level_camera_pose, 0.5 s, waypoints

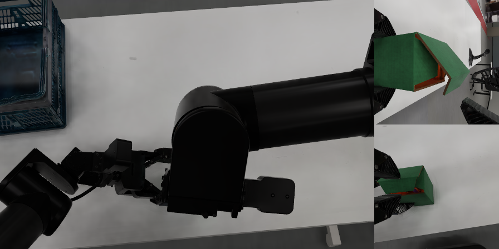R 18 726 205, 0 94 34, -10 34 -93, 25. L 4 862 240, 92 39 2, 2 0 -100, 65. Camera 905, 0 92 39, 100 0 0
R505682301500594534490534407025 L501715310592539502502500400065

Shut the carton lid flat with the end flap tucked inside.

R505683302500595532501532405024 L501715310592539502502500400050
